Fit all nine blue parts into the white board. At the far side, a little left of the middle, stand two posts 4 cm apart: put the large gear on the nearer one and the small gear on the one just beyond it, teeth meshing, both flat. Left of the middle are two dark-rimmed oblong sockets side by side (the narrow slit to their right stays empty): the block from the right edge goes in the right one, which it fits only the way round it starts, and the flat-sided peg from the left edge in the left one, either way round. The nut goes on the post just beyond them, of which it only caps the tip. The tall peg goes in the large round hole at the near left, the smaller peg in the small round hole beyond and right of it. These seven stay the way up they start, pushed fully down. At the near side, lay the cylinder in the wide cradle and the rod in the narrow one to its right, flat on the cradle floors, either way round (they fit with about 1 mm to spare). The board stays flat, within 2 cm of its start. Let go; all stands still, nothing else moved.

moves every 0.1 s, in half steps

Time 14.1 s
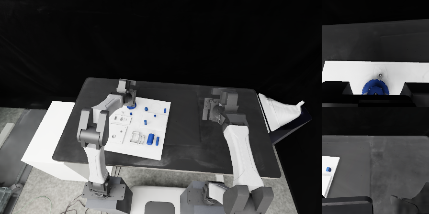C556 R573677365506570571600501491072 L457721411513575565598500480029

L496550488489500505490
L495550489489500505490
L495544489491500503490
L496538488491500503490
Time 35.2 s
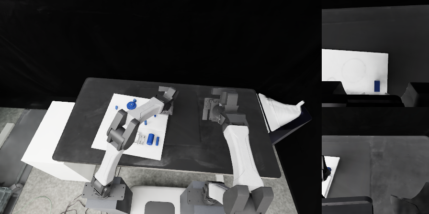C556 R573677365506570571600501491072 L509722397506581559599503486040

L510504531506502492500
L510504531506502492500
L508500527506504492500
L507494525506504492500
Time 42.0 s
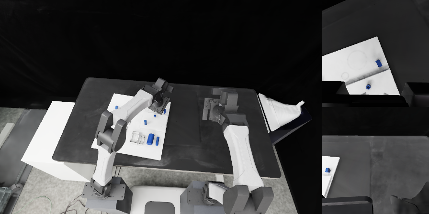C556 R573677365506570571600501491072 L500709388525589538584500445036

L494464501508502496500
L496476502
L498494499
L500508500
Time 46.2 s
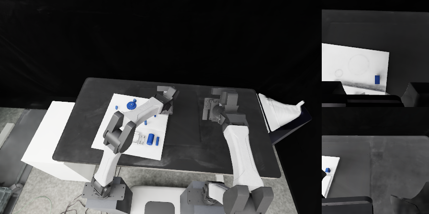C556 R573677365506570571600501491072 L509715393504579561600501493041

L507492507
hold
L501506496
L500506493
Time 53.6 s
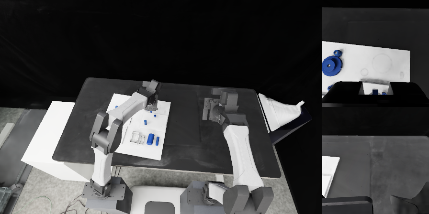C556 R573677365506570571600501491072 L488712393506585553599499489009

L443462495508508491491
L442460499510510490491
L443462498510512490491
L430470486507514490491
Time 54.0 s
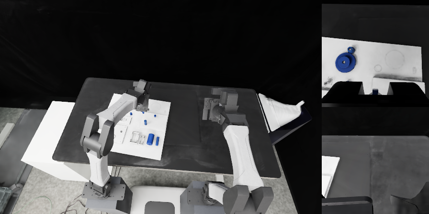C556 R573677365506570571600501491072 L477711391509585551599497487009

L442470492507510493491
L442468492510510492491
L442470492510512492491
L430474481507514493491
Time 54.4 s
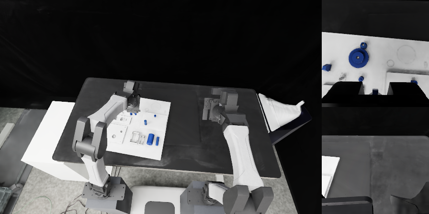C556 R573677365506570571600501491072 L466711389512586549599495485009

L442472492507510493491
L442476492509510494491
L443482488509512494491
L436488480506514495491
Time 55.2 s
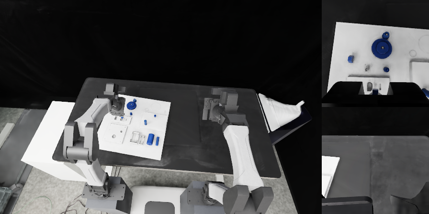C556 R573677365506570571600501491072 L448715385516587546598491482009

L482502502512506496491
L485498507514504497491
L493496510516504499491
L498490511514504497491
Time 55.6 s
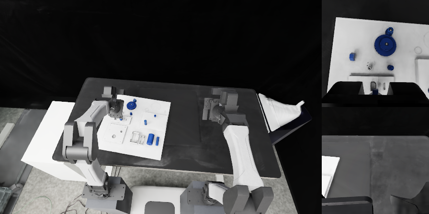C556 R573677365506570571600501491072 L446719384517587546598491481009

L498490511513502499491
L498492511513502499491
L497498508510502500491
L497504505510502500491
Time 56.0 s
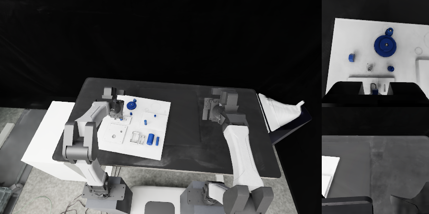C556 R573677365506570571600501491072 L446720384518586548598491480009

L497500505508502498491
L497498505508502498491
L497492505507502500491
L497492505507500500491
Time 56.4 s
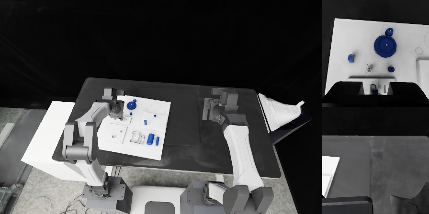C556 R573677365506570571600501491072 L446721385518586548598491480009

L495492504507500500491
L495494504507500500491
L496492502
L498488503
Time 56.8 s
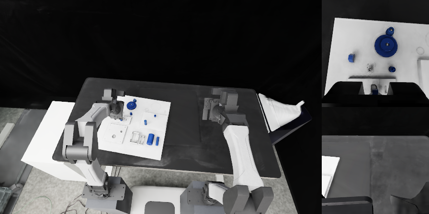C556 R573677365506570571600501491072 L445721385518585549598491480009

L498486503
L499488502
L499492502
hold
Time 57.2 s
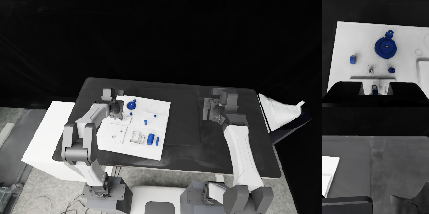C556 R573677365506570571600501491072 L445720385518584551598492480009

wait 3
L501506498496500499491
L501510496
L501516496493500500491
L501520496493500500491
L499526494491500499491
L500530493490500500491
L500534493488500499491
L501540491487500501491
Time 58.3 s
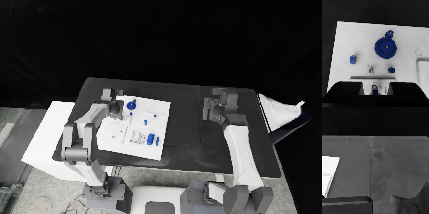C556 R573677365506570571600501491072 L445720385518584551597491480009

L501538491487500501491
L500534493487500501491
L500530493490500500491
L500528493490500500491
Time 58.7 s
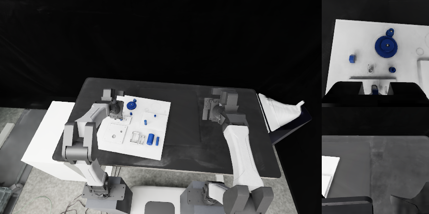C556 R573677365506570571600501491072 L445721385518585550597491480009

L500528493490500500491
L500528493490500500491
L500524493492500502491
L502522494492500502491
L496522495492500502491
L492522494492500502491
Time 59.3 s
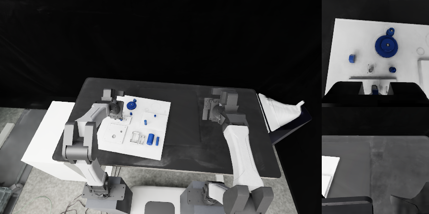C556 R573677365506570571600501491072 L445722385519585550597490480009

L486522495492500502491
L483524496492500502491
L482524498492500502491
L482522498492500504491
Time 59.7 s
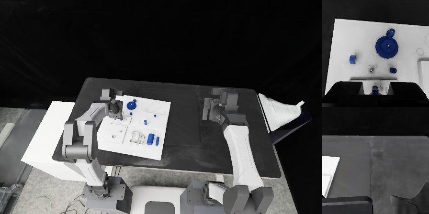C556 R573677365506570571600501491072 L445722386521584549597488479009

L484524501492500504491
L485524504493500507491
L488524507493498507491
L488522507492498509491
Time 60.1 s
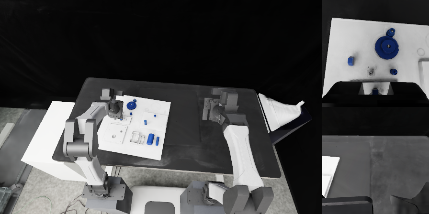C556 R573677365506570571600501491072 L445723386523585548597487478010

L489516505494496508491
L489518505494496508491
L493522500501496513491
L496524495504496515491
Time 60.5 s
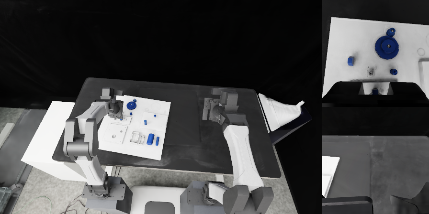C556 R573677365506570571600501491072 L445723386523585548597487478009

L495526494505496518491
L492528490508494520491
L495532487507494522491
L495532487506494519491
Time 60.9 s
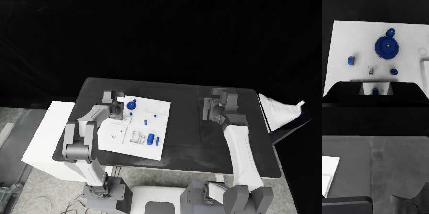C556 R573677365506570571600501491072 L445724386518583553597493478009

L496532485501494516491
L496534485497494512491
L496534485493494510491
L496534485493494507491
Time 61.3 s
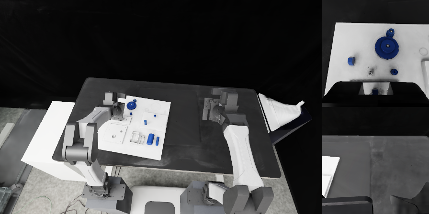C556 R573677365506570571600501491072 L445724386516582555597496478009

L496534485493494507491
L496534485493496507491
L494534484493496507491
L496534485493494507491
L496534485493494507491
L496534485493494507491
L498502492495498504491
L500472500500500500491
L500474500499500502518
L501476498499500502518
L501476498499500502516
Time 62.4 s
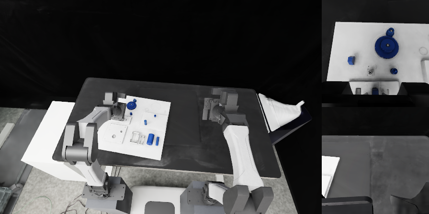C556 R573677365506570571600501491072 L445724386516583554597496478028

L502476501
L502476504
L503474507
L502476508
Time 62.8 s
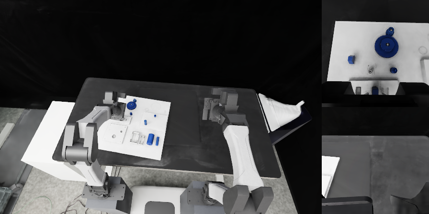C556 R573677365506570571600501491072 L445723386516583553597496478026

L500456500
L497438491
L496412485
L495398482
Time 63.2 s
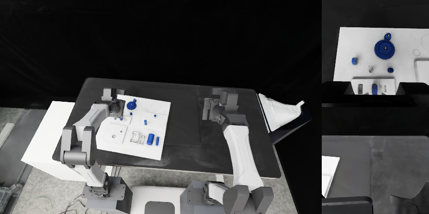C556 R573677365506570571600501491072 L445714385516582555597496478026

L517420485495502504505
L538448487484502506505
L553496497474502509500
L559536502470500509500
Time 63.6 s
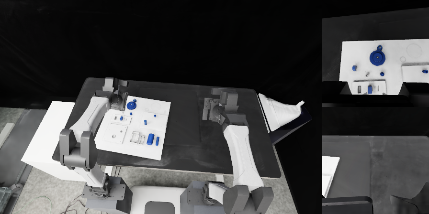C556 R573677365506570571600501491072 L451701388516582555596499473031

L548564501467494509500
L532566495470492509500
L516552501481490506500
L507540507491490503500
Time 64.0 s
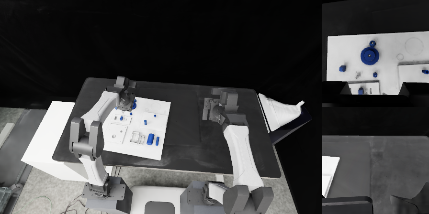C556 R573677365506570571600501491072 L457708389513589544596499473031

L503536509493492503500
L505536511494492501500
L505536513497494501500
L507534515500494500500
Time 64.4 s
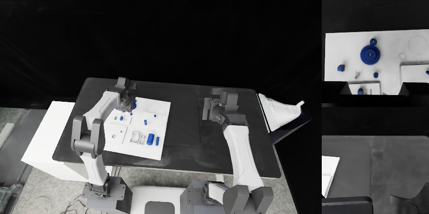C556 R573677365506570571600501491072 L457711389512590542597499474031

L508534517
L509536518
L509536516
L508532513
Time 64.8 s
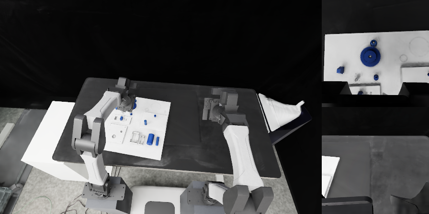C556 R573677365506570571600501491072 L457712390512590543597500474031

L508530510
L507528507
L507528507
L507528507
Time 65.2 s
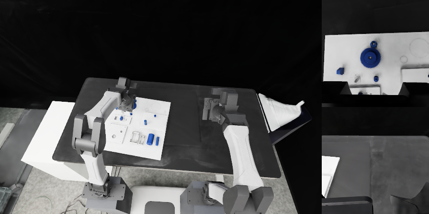C556 R573677365506570571600501491072 L457713391512589543597500475031

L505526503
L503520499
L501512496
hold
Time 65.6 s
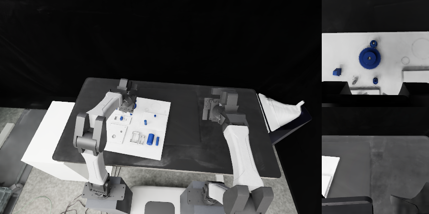C556 R573677365506570571600501491072 L457716392511590543597499477031

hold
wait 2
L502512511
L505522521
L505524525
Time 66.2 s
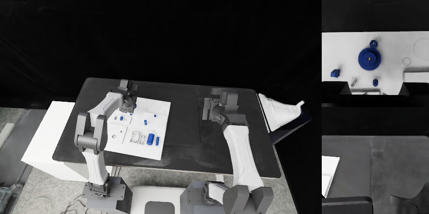C556 R573677365506570571600501491072 L458719392510590542597499477031

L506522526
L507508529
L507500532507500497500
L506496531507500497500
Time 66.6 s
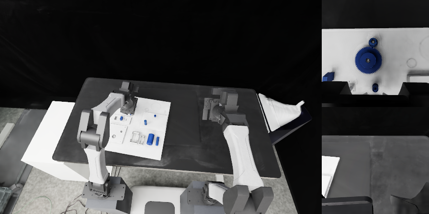C556 R573677365506570571600501491072 L458724393510591540597499477031

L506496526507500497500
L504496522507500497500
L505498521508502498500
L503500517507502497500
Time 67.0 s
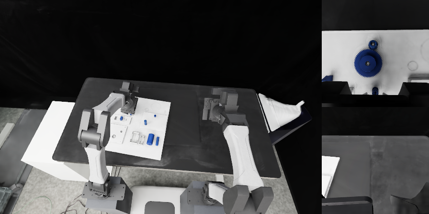C556 R573677365506570571600501491072 L458725395510590541597499477031

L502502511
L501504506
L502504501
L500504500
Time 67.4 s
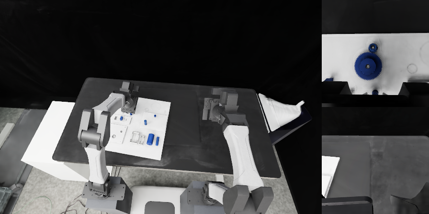C556 R573677365506570571600501491072 L459725396511590543597499477031

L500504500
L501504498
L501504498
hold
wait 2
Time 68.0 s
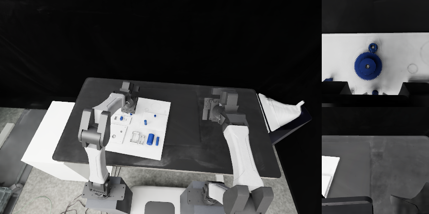C556 R573677365506570571600501491072 L459725396511590543597499477031

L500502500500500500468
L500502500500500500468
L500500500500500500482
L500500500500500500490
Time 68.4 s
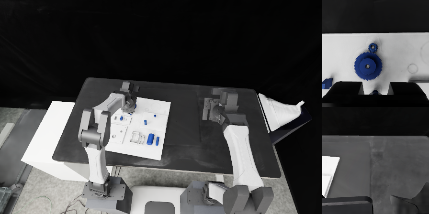C556 R573677365506570571600501491072 L458725396511590543597499477010

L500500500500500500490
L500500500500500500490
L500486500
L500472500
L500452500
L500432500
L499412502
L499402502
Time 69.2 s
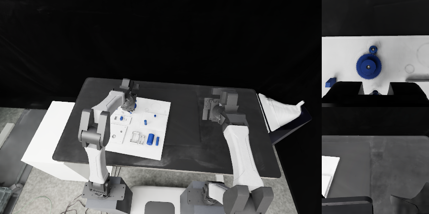C556 R573677365506570571600501491072 L459720397511590542597499477010

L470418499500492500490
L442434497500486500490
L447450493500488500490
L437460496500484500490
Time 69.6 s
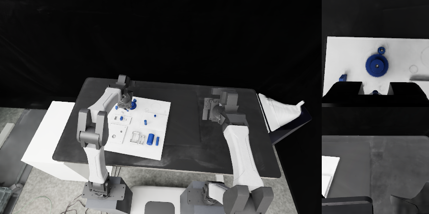C556 R573677365506570571600501491072 L453717397508591541598499482010

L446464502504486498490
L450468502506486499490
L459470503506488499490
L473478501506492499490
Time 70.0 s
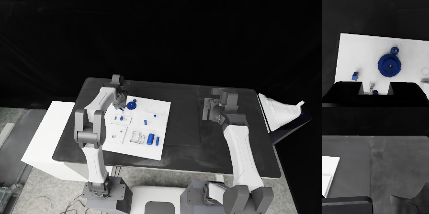C556 R573677365506570571600501491072 L447717398506591541599499487010

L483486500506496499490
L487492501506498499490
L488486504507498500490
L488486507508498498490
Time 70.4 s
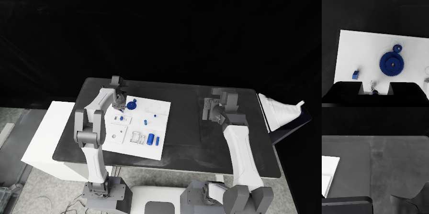C556 R573677365506570571600501491072 L446719397506592540599499488010

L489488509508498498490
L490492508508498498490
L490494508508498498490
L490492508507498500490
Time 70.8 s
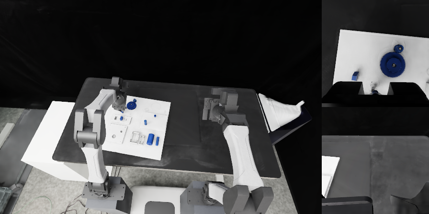C556 R573677365506570571600501491072 L446721397506591541599499488010

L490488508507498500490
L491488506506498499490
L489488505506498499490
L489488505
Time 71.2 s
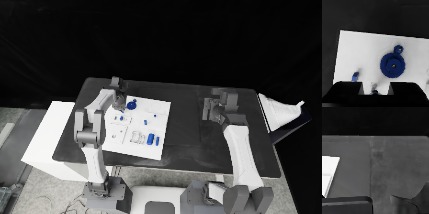C556 R573677365506570571600501491072 L446721397506591541599499488010

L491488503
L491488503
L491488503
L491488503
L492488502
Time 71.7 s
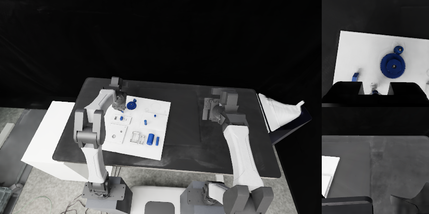C556 R573677365506570571600501491072 L446721398506591542599499488010

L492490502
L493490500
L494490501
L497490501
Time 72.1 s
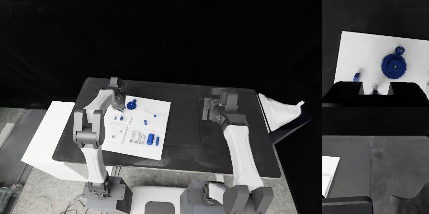C556 R573677365506570571600501491072 L445721398507590543599498489010

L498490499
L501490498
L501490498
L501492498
